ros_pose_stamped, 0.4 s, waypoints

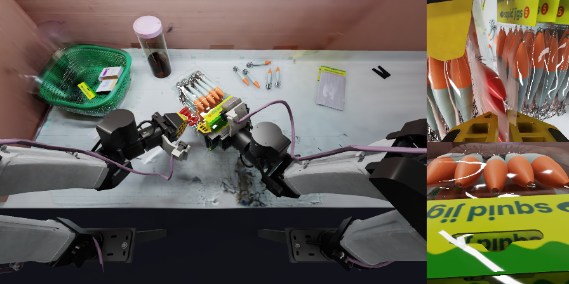R 323 -12 129, 76 64 -14, 64 -77 0, 90. L 324 79 101, 62 -73 -29, -20 21 -96, 6. Camera 51 -5 554, 42 0 -91, 0 -100 0
right_pose: {position: {x: 0.3227, y: -0.0120, z: 0.1294}, orientation: {x: -0.710, y: -0.258, z: -0.616, w: 0.224}}
right_gripper: {position: 0.0896}
left_pose: {position: {x: 0.3239, y: 0.0794, z: 0.1008}, orientation: {x: -0.286, y: 0.750, z: -0.561, w: 0.203}}
left_gripper: {position: 0.0057}

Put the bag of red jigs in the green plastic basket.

right_pose: {position: {x: 0.3226, y: -0.0119, z: 0.1286}, orientation: {x: -0.711, y: -0.259, z: -0.614, w: 0.224}}
right_gripper: {position: 0.0764}
left_pose: {position: {x: 0.2783, y: 0.1392, z: 0.1115}, orientation: {x: -0.287, y: 0.760, z: -0.548, w: 0.199}}
left_gripper: {position: 0.0000}
